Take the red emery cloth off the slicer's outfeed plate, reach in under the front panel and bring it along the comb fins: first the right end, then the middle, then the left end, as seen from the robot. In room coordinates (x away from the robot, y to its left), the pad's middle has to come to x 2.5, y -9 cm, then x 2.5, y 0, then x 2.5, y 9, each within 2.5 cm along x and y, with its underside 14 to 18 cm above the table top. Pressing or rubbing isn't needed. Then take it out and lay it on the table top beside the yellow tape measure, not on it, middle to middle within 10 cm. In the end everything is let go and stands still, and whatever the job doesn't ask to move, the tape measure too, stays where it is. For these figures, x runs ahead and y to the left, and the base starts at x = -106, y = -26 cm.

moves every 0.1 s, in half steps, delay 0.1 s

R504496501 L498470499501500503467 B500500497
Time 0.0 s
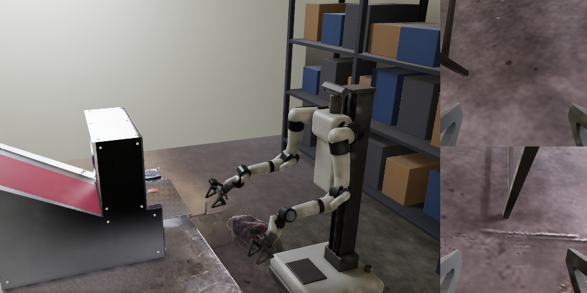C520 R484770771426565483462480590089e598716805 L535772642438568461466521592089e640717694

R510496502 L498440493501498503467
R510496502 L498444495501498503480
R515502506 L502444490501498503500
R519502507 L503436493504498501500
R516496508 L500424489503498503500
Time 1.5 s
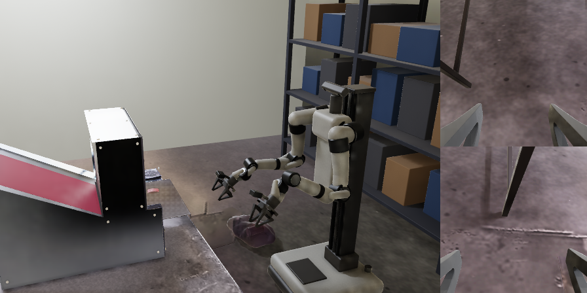C520 R494759774426565483462480590089e608719811 L534722640432565464462511592055e635713689

R527488512 L497422497502498505500
R522494510 L497436497
R524490511 L497440497503500503500
R530484511e528508504 L500440496504500501500
R533480515e532506506 L498428495502498505500
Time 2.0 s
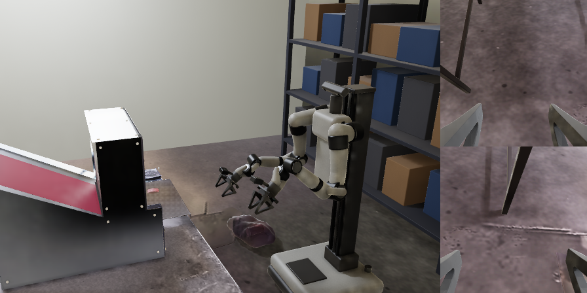C520 R499753776426565483462480590089e612720813 L533708639431564466461508592055e629708685

R534484513 L494424498502498505500
R532484512 L496430499502500505500
R530484511 L496428499502500505500
R528486511 L499428497503498503500
R527490508 L502430490501496503500
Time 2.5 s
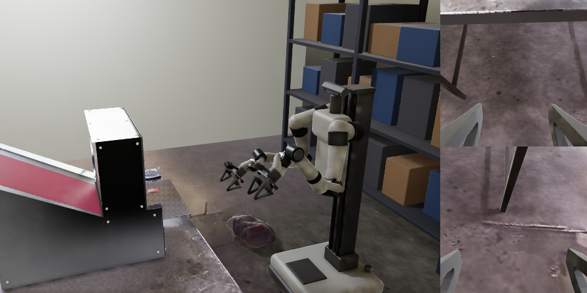C520 R506747779425564484463479590089e618720815 L531690640427561469461502592055e624702682

R517498506 L506458485
R511500504 L504468491
R512500502 L505468493
R512494502 L504460495501498498500
R510494502 L504468495
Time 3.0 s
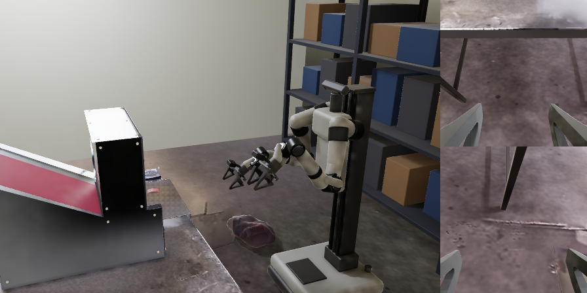C520 R509746780426565484463480591089e621718816 L531680639426560468461501592055e622695678

R506498500 L504476491
R506500502 L505482493501498496500
R504496500 L505478493
R506498500 L504478495500498500500
R504500500 L504482495
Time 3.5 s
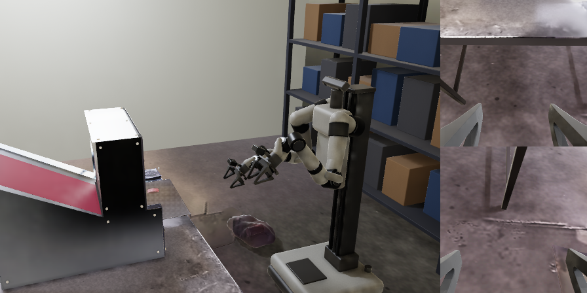C520 R509744781426565484462480591089e622714816 L531676638426559468460500592055e622690677

R506502500e507480505 L505482493
R506500500 L504480495
R504502500 L504484495
R504504500 L504492495
R503504497 L504496495
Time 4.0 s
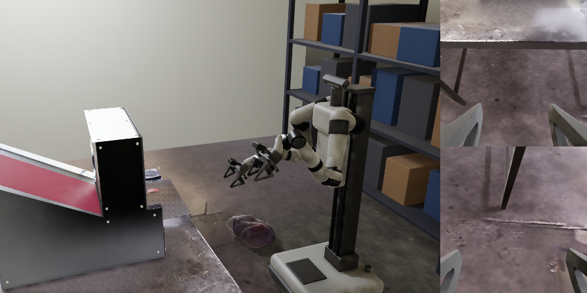C520 R510744781426565484463480591089e623712817 L531672638426559468460499592055e621688677

R505506498 L504498495
R503506499 L504500495
L504500495
L503500497
R501496498 L503498497
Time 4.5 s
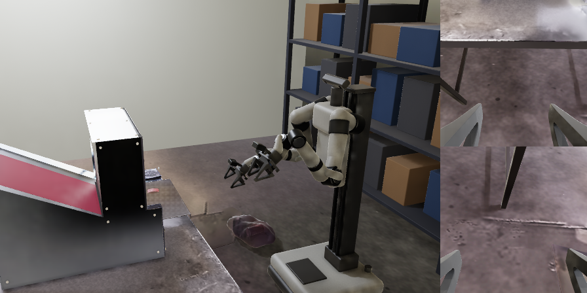C520 R510745781426565484463480590089e623711817 L531673638426560468460500592055e621687677

hold
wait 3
B505501498
B510502496
B515502494
B518503493
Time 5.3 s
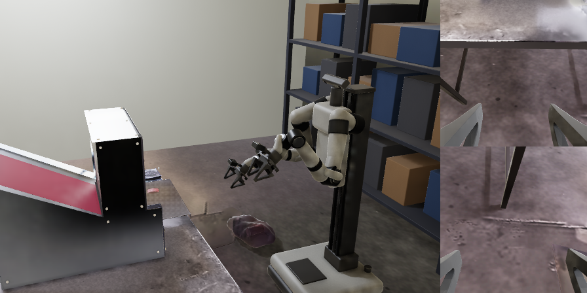C520 R509745781426565484463480591089e622711817 L530672638426560468460500592055e619687677

B519504493
B519504493
B519504493
B519504494
B519504493
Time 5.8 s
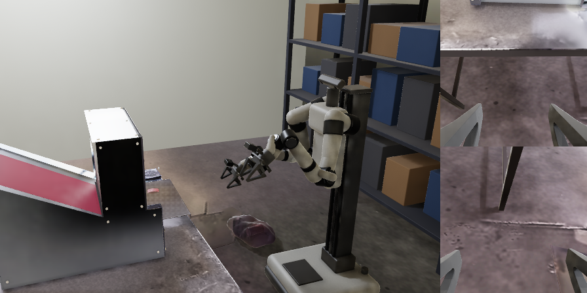C520 R504745781426565486465480591089e618711814 L522672637426560469462500592056e613687674

B519504493
B519504493
B519504493
B519504494
B519504494
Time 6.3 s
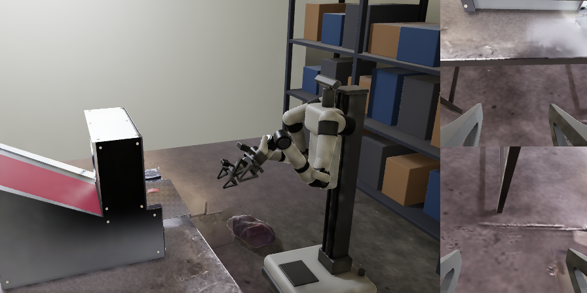C520 R499745780426565487466480592089e613711812 L514672636425560471464500593056e606687672

B520504493
B520504493
B520504493
B519504493
B519504493
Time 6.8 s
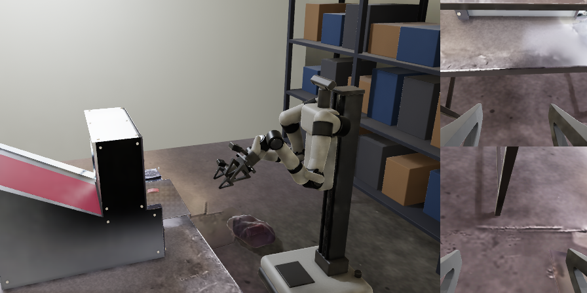C520 R494745780425565488468480593089e609711809 L506672636425560472465500594056e598687670

B519504493
B519504493
B519504494
B519504493
B519504493
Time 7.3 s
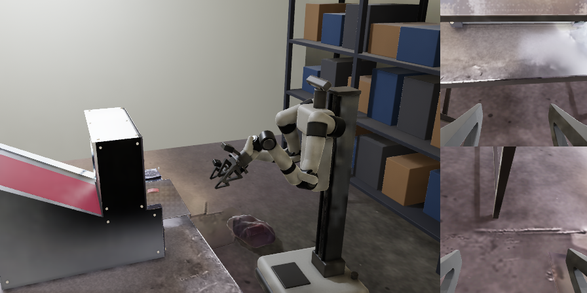C520 R489745780425565490469480593089e604711807 L499672635424560473467500594056e591687668

B519504493
B519504493
B519504494
B519504494
B519504493
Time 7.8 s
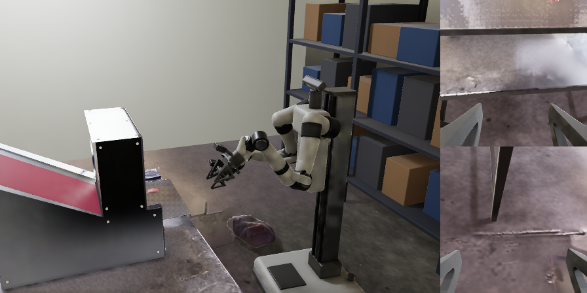C520 R484745779425565491471480594089e599711805 L491672635424560475468500595056e584687666

B519504493
B519504493
B519504493
B519504493
B519504493
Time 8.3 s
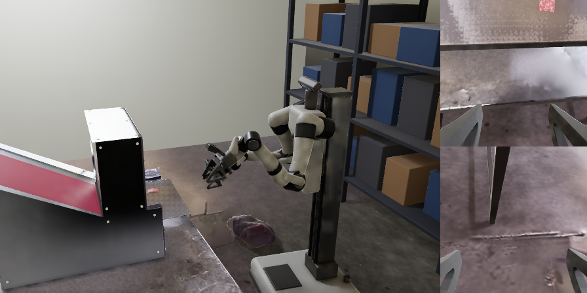C520 R478745779425565492473480594089e595711803 L483672635423560476470500595056e577687664

B519504494
B519504494
B519504493
B519504493
B519504493
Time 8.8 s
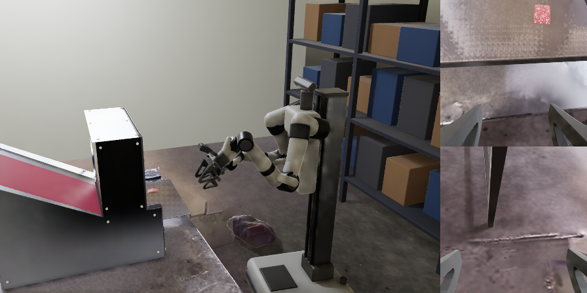C520 R473745779425565494474480595089e590711801 L476672634423560477472500596056e570687662

B519504493
B519504493
B519505493
B519505493
B519505494
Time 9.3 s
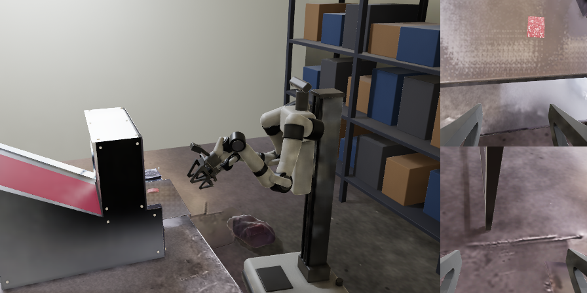C520 R468745779425565495476480595089e585711799 L468672634423560479474500596056e563687660

B519504494
B519504493
B519504493
B519504493
B519504493
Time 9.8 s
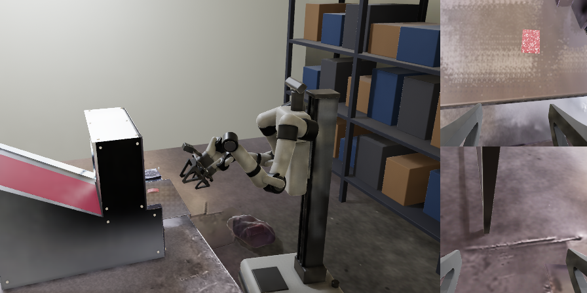C520 R463745779424565496478480595089e580711796 L460672634422560480475500597056e556687659

B519504493
B519504494
B519504494
B519503493
B519503493
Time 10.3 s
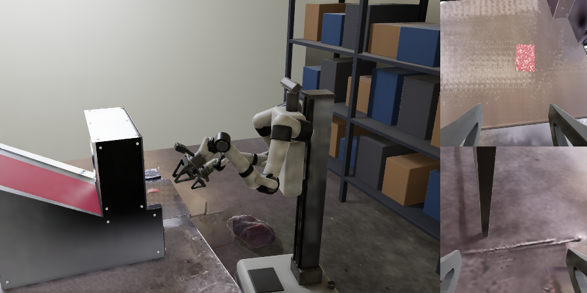C520 R458745779424565497479480596089e575711794 L453672635422560481477500597056e548687657

B519503493
B519503493
B519503493
B519503493
B515502496
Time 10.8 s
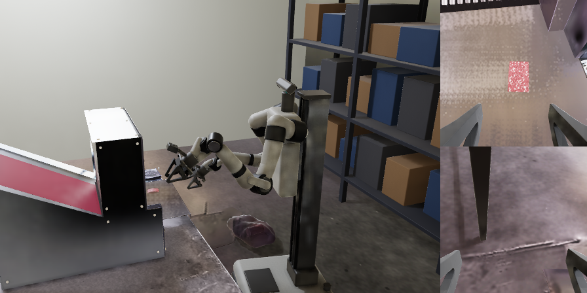C520 R453745780424565499481480596089e571711793 L445672635422560483479500598056e542687656

B510501498
B505500499
hold
hold
hold
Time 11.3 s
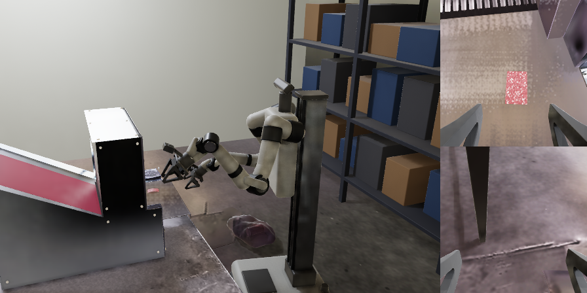C520 R451745779424565499482480596089e569711792 L443672635422560483479500598056e539686655

L480508497500502498500
L462516496502504498500
L454524495502506498500
L457526491
L471530491e495498507
L481530495e496510515
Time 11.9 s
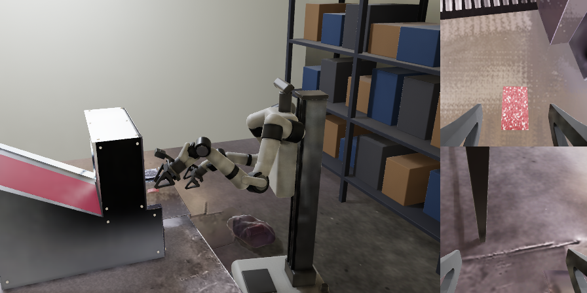C520 R451745779424565499482480596089e569711792 L434679632423562485481500598056e538684652

L490524502
L493518503
L496514501
L496512501
L496510499
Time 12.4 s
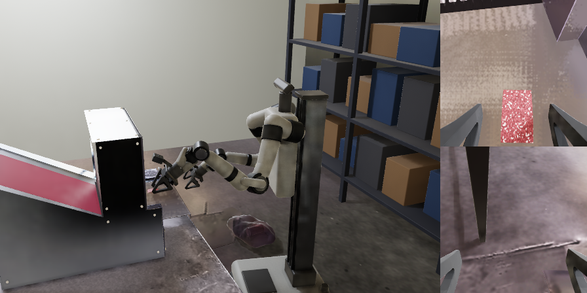C520 R451745779424565499482480596089e569711792 L433683633422561486481499598056e538685654

L496510499
L496512499e496506514
L498514502e496508515
L499512504500502498494
L501512504501502496494
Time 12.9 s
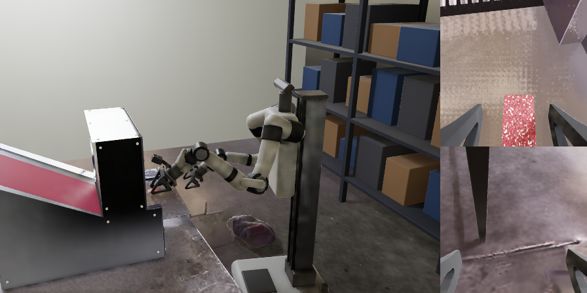C520 R451745779424565499482480596089e569711792 L432683632421560485481500598054e538686655

L501512504503502496488
L501512506503502496488
L501512504501502496488
L501512504500502498488
L501510506502502498488
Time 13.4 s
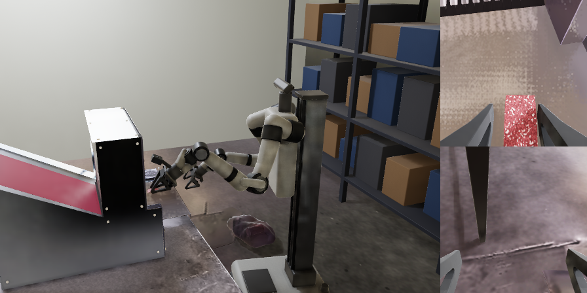C520 R451745779424565499482480596089e569711792 L431683632421560485482500598032e538686655

L501510504502500498488
L504510503500500498488
L503510505500500498488
L501510504502500498494
L502510502502500498494
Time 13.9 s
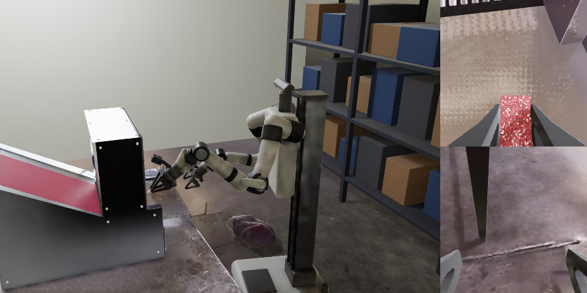C520 R451745779424565499482480596089e569711792 L431683632421560485481500598025e538686655

L498488502500500502494
L492466501499500506504
L478454497498500516500
L465444490496500524500
L471452489497500520500
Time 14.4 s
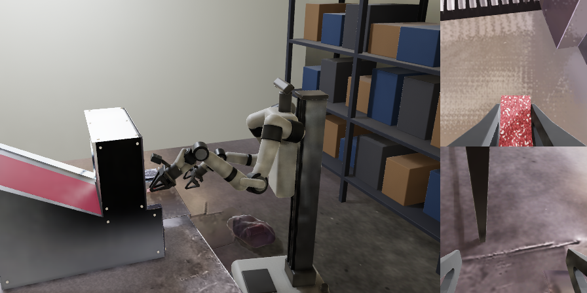C520 R451745779424565499482480596089e569711792 L429681632418556486483498598025e537686655

L487466490496498512500
L495470491495498507500
L497470491495498507500
L497470493497498508500e493498505
L497472491497498506500e493498505
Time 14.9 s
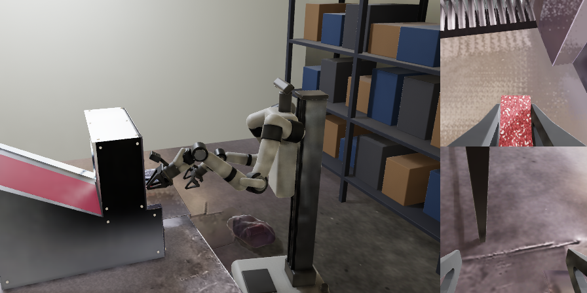C520 R451745779424565499482480596089e569711792 L427680632417554486483499598025e537685655

L496478497
L499484496
L501490496
L500494498
hold
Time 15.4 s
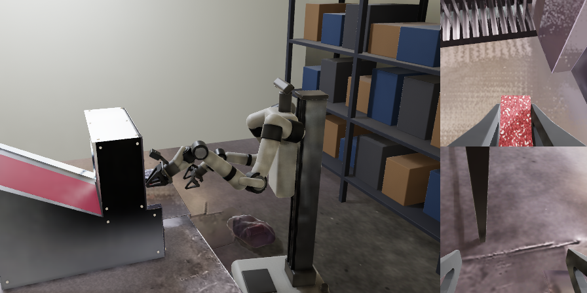C520 R451745779424565499482480596089e569711792 L427677632416552485482499598025e537685655

hold
hold
hold
hold
L470500495500498502500
L441502491499496504500
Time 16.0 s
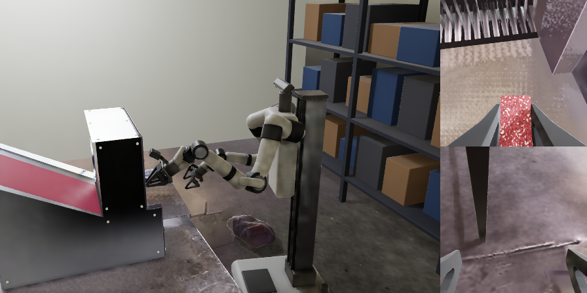C520 R451745779424565499482480596089e569711792 L425677630416551484481499598025e535684656

L454502495
L453500501500498502500
L438502492497496504500
L448504498
L468498499
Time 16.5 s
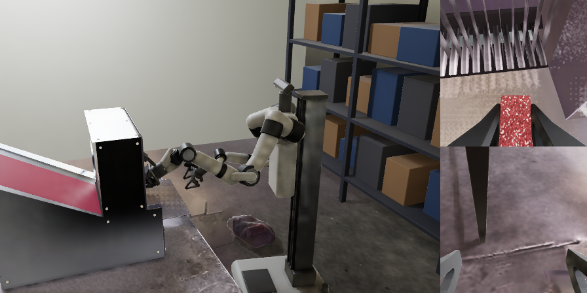C520 R451745780424565499482480596089e569711792 L412678629415549481478500598025e529677658

L473496490500498502500
L488502472500492502500e488490510
L504502462500490502500e495500509
L519502444500486500500
L526508435500484500500
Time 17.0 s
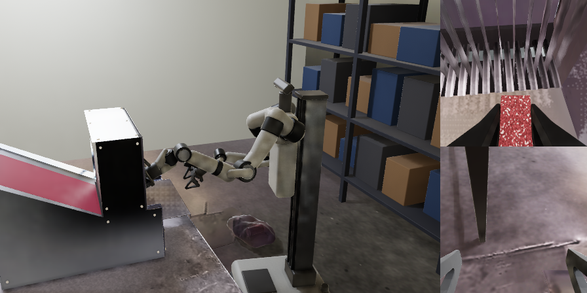C520 R451745780424565499482480596089e569711792 L410676622415548476473500596025e526674659

L519506454500488498500
L522510447500486498500
L524508437500484498500
L520506447498488498500
L520504447498488498500
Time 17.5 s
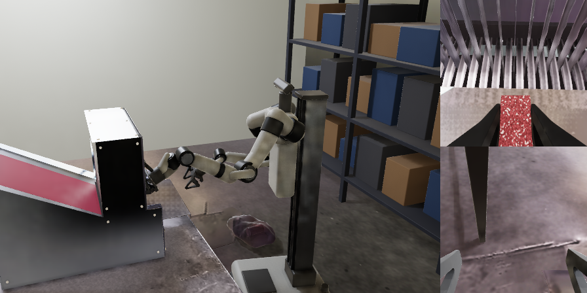C520 R451745780424565499482480596089e569711792 L416678609419548468462499593025e526674658

L524500437498484500500
L520500448498486500500
L520502452498488500500e495496503
L517500454500488500500e495492503
L515502456502490500500
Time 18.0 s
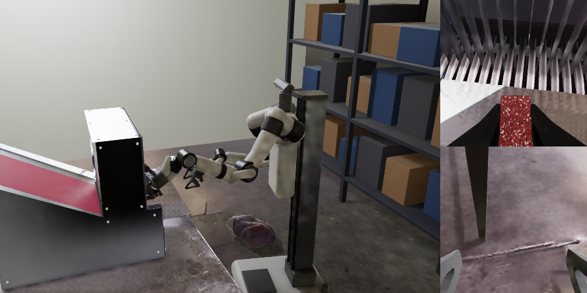C520 R451745780424565499482480596089e569711792 L420678597423548459452499588025e527672657

L508502473500494500500
L510500473498494500500
L510502475500494500500
L510502473500492500500
L510500475498494500500
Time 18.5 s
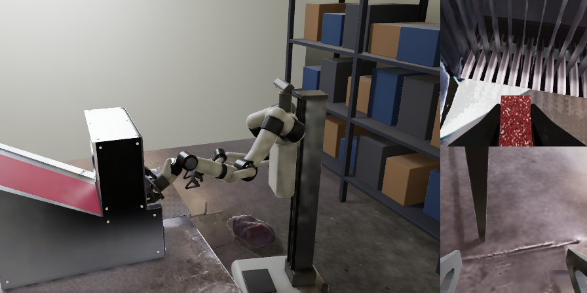C520 R451745780424565499482480596089e569711792 L422678591424548456449499586025e526671656

L507500481498494500500
L509500481e495494507
L509502481500494498500
L504502488
L499502496
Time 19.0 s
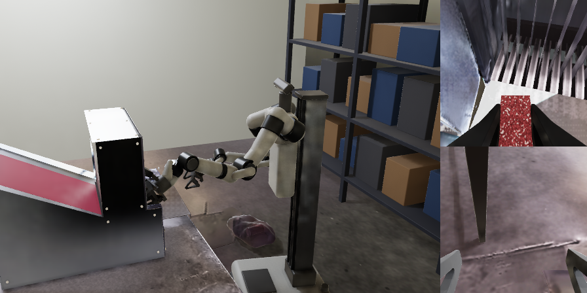C520 R451745780424565499482480596089e569711792 L424677586427548452445499584025e525670656

hold
hold
hold
hold
hold
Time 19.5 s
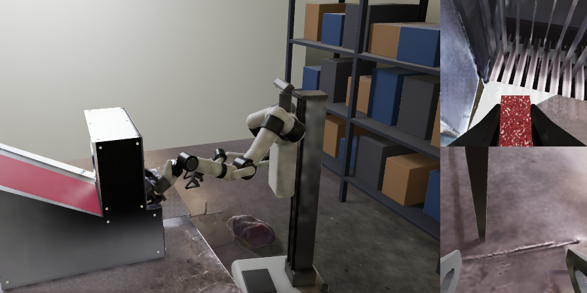C520 R451745780424565499482480596089e569711792 L424678586427549452445499584025e526670657

hold
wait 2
L512498528498504500500
L524496554498510500500
L520504552500510500500
L520518556504510499500
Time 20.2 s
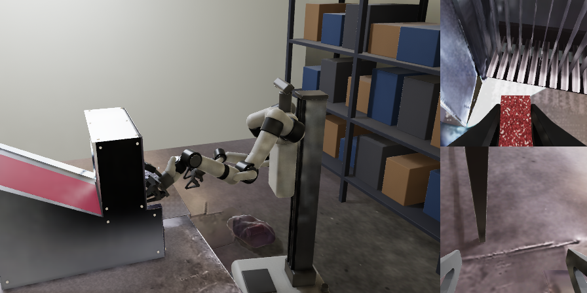C520 R451745780424565499482480596089e569711792 L427675592424546453448501585025e528676658

L526512567504512499500
L526502581504516501500
L516506553502510498500
L516510553502510498500
L518506568502512498500
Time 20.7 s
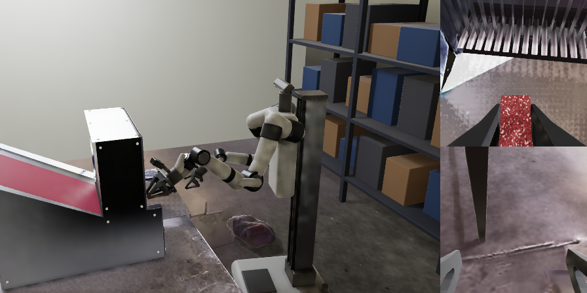C520 R451745780424565499482480596089e569711792 L433676605421547460455501589025e534686660

L520502582502516498500
L514506555504510499500
L510506554502510498500
L509504570502514498500
L509502586502516500500
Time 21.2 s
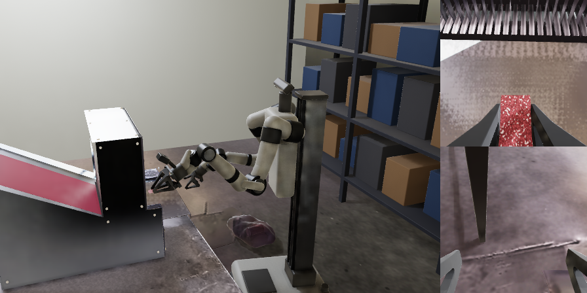C520 R451745780424565499482480596089e569711792 L436676620418548468465501594025e537691663

L508502554502510500500
L504506555502510498500
L502504567502512498500
L499500585502514498500
L502502555502510498500
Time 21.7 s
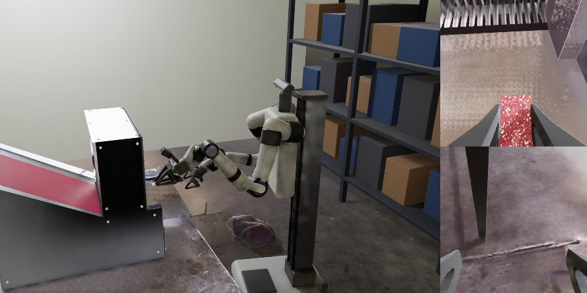C520 R451745780424565499482480596089e569711792 L436676636415548477474501597025e539695666

L500502553502510498500
L496502566502512498500
L493502584502514498500
L498500554502508500500
L498502550502508498500
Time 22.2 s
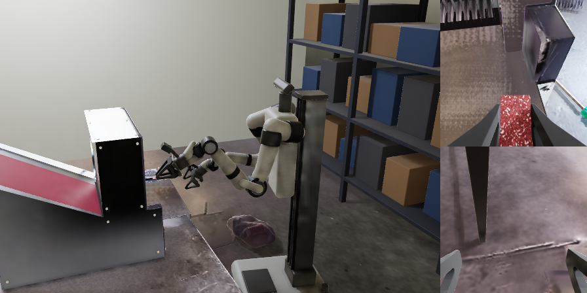C520 R451745780424565499482480596089e569711792 L434676651414548485484500599025e538696670

L494504564500510498500
L491504582500514498500
L496500550502508498500
L495506544500506498500
L491512559501508496500
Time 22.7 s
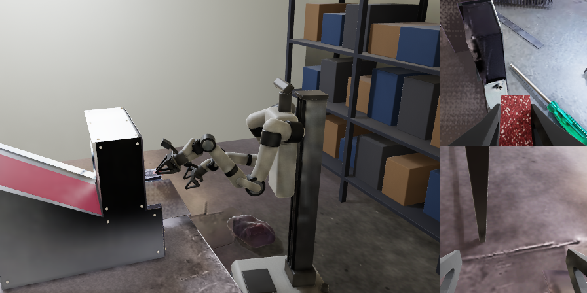C520 R451745779424565499482480596089e569711792 L432677664413549492491500600025e537696674

L486516577501512496500
L491512543500506498500
L490514541500504498500e495502532
L484522552501504496500e492502539
L480530578503510494500
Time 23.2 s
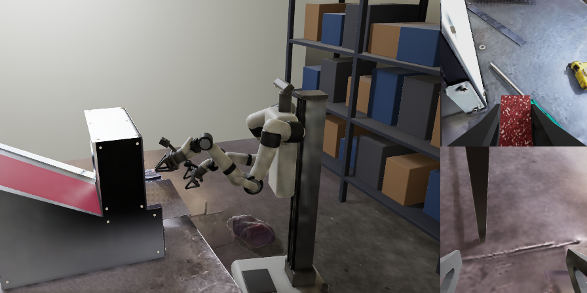C520 R451745779424565499482480596089e569711792 L429681679414551498498501600025e536696679

L487518546503506496500
L486520536501502496500
L480528548501502494500
L476536563501504494500
L483520542
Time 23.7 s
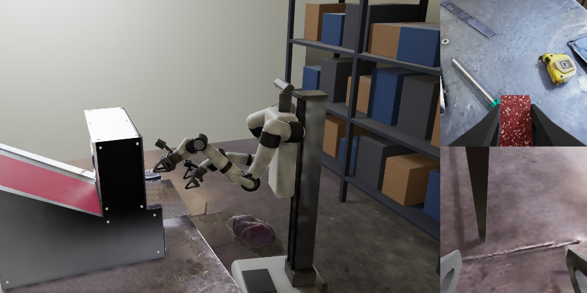C520 R451745779424565499482480596089e569711792 L424688692417555503503500600025e534696687

L484522536499500496500e494496540
L479532545499502494500e491492547
L475542569503506492500
L483526544503504494500
L484524538501502496500
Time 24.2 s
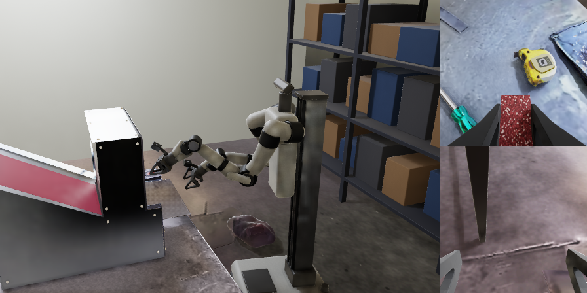C520 R451745780424565499482480596089e569711792 L419696703420559505506500600025e531694695

L478530547501502496500
L474538561501502492500
L484518538e490484535
L483516534500502498500
L480526539500502498500
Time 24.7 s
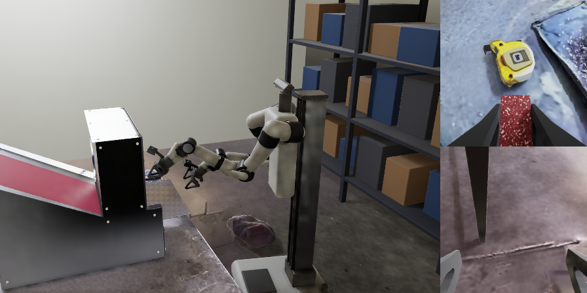C520 R451745780424565499482480596089e569711792 L414702712421561505507501600025e529691701

L484534536
L489528517500500498500
L489524504
L491528503
L493524505
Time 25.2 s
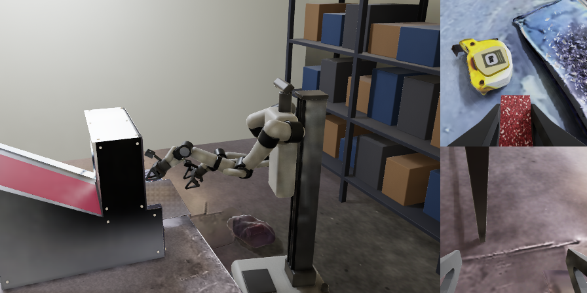C520 R451745780424565499482480596089e569711792 L411712718423563507509500600025e528689704

L495508503
L498506500
L496508497
L496514497
L496514497
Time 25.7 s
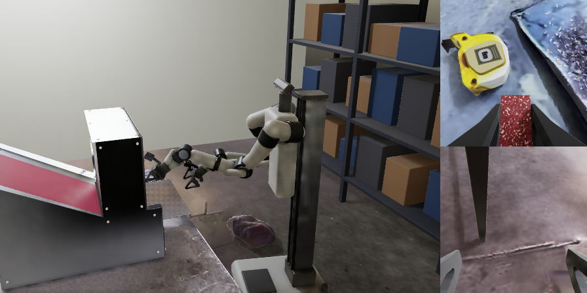C520 R451745780424565499482480596089e569711792 L410715719423563507509500600025e528689704

L496512497
L496510499
L498504500
hold
L500494500
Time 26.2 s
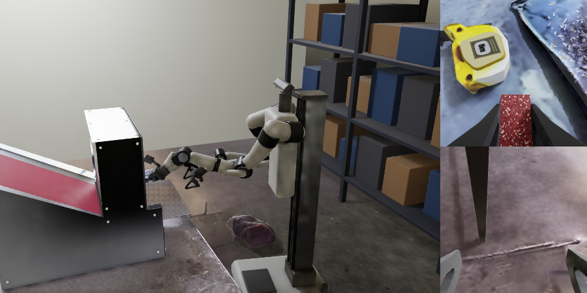C520 R451745780424565499482480596089e569711792 L410718719423563507509500600025e528689704

L500496500
L500496498
L500496498
hold
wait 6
L500500500500500498518
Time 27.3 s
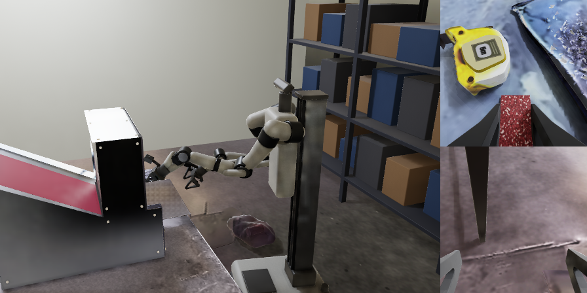C520 R451745780424565499482480596089e569711792 L409717719423563507508500600025e527688704

L500498500500500498518
L500502500500500498513
hold
hold
hold
hold
